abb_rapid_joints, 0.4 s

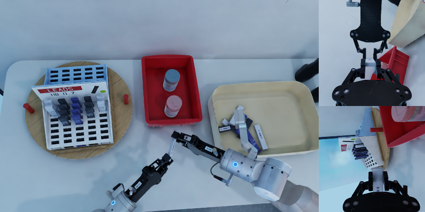R joints 38 32 -54 -102 134 7 -30, 478 75 154, 50 78 -38, -15 -36 -92, 19. L joints -66 60 119 -103 13 -9 55, 416 111 150, 68 -72 16, -15 -35 -92, 19. Camera 300 203 868, 35 -10 -93, -3 -99 10
T_ROB_R: MoveAbsJ [37.9,31.6,-53.9,-101.8,134.0,7.0,-30.0], vmax, fine, tool0;
T_ROB_R: g_MoveTo 19.0;
T_ROB_L: MoveAbsJ [-65.7,59.7,118.9,-102.6,13.4,-8.6,55.1], vmax, fine, tool0;
T_ROB_L: g_MoveTo 18.9;

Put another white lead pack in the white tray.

T_ROB_R: MoveAbsJ [37.9,31.5,-53.9,-101.8,134.0,7.0,-30.0], vmax, fine, tool0;
T_ROB_R: g_MoveTo 7.8;
T_ROB_L: MoveAbsJ [-65.6,59.6,118.8,-102.5,13.3,-8.8,55.2], vmax, fine, tool0;
T_ROB_L: g_MoveTo 8.2;
